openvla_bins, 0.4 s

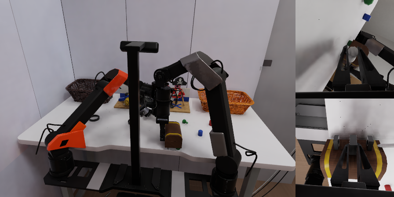R 63 141 817, 1 92 40, 10 -40 91, 12. L 77 98 974, 72 61 -33, 52 -79 -34, 15. Camera 520, 1 -91 -41

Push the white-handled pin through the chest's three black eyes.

128 128 128 128 128 128 0 126 129 118 132 131 128 0
